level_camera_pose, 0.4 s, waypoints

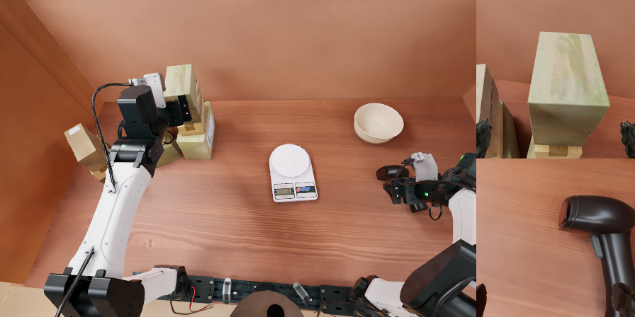R 414 694 281, -10 85 52, 99 5 12, 87. L -237 471 460, -5 38 92, 100 -3 6, 92. Camera 822, -8 86 50, 100 9 0
R603674320490585552599505512087 L441618365495538592600497506092

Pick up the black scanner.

R614675325492591540598500519086 L441615365494536593600500506092
